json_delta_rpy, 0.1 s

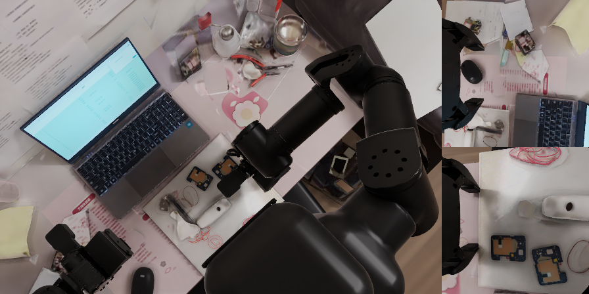R 208 -189 -11, -1 -6 -100, 100 -3 -1, 105. L 290 279 96, 2 0 -100, 3 -100 0, 104. Camera 164 0 1205, 13 -12 -98, -70 -72 0

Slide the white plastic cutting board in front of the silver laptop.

{"right": {"position": {"x": 0.7, "y": 9.8, "z": -0.1}}}
